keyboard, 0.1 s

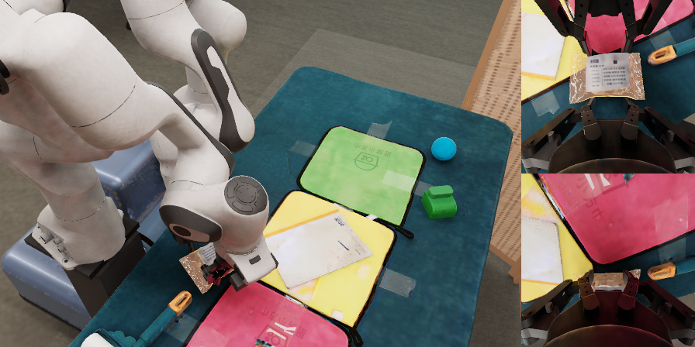R -66 866 537, -13 97 18, -83 -1 -56, 59. L -130 877 623, 17 95 -26, -83 0 -56, 55. Camera 904, 0 72 69, 100 0 0

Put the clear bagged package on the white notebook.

R> d6 r2 w1 L> d6 r2 w1
